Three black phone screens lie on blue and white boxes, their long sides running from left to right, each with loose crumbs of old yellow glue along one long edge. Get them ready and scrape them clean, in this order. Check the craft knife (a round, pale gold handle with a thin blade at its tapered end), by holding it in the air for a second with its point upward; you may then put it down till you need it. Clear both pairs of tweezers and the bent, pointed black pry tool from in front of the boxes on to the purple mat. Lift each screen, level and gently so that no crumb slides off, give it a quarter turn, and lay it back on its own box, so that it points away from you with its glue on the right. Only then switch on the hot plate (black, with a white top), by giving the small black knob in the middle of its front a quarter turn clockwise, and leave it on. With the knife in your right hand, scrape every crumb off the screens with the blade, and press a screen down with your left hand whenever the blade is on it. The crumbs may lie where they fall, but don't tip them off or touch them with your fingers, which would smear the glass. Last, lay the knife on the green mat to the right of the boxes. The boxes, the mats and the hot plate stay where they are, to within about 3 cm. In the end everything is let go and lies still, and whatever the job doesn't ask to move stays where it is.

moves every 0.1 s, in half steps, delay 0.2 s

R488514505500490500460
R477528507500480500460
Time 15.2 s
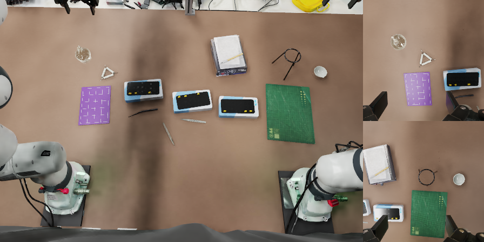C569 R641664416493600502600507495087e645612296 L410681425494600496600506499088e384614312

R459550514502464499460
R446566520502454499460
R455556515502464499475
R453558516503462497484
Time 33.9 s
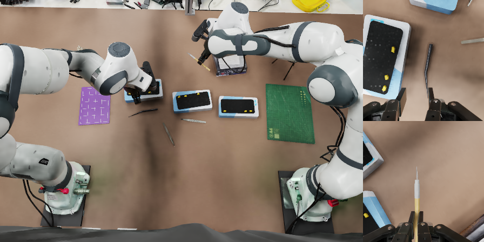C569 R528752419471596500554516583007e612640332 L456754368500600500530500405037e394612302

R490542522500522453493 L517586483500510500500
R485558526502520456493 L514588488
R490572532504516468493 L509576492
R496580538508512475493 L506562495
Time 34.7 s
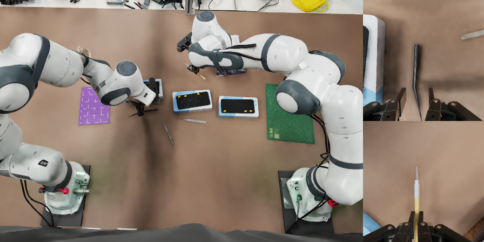C569 R525770417497600495568505573007e599655335 L458772365500600499523499403037e396618319

R507516530511502491493 L507500505
R506516532512502492493 L505500503
R504514533512502492493 L504502502
R504514533512502492493
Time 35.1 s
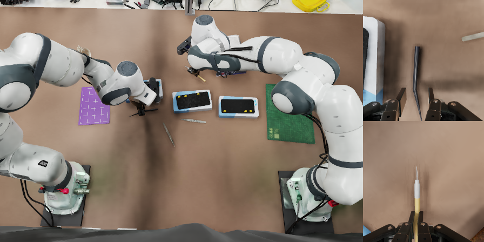C569 R525774417498600494568505573007e598659336 L458772365500600500523500403037e397619320

R504508533513500494493
R504506533513500494493
R504504533513500494493
R506504532512500492493
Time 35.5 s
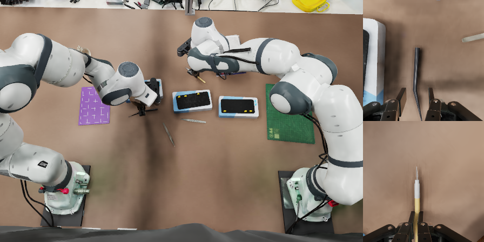C569 R525777417498600494568506573007e597661337 L459772365500600501523501403037e397619320

R506504532512500492493
R506502529512500492493
R509502526512500492493
R511502525512500492523
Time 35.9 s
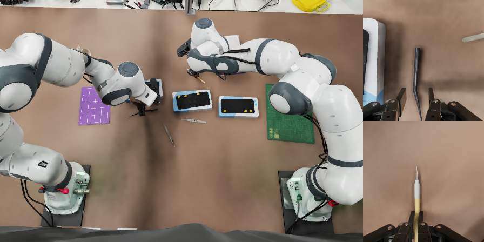C569 R525778417498600494568505573007e597661337 L459772365500600500523500403037e397619320

R511502525512500492523
R511502525512500492523
R511502525512500492511
R511502525512500492500
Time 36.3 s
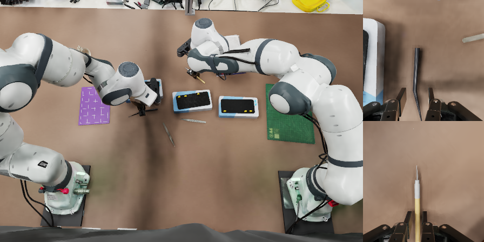C569 R525778417498600495568505573030e597662337 L459773365500600500523500403037e397619320

R508502522510500494500
R505500515507500496500
R501500507
hold
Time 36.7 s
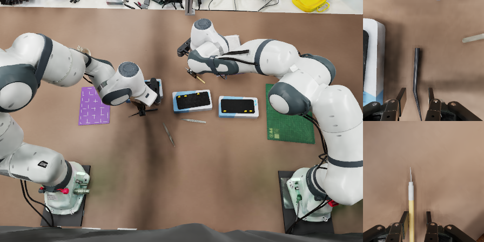C569 R526779419500600499568501573030e597662337 L459773365500600500523500403037e397619320

hold
hold
hold
hold
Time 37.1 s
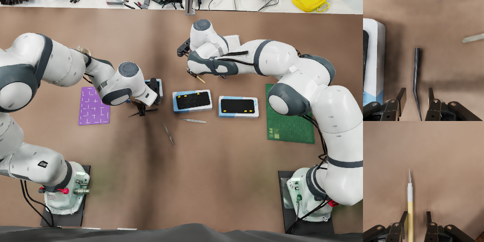C569 R527779420501600500568499573030e596662336 L459773365500600500523500403037e397619320

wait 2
L496504498
L493508498500498500500
L492510497
L488514495499496498500
L487518490499494498500
L487516490
L489516491
